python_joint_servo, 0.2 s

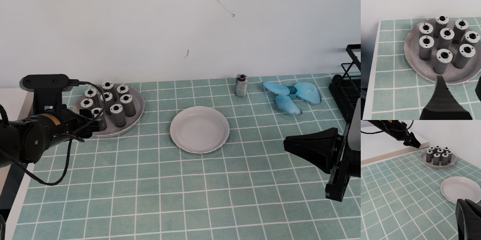R joints 4 82 -31 -79 -55 45, 298 -122 193, 49 81 -32, 85 -52 0, 0. L joints -3 96 -51 2 -4 -3, 446 263 113, 77 -6 -64, -8 -100 0, 38. Camera 18 36 566, 67 3 -74, -1 -100 -5
right.servo_j([0.066, 1.431, -0.533, -1.372, -0.953, 0.788])
right.gripper.move(0.000)
left.servo_j([-0.051, 1.684, -0.882, 0.030, -0.065, -0.055])
left.gripper.move(0.038)

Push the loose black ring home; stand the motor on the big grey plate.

finish()
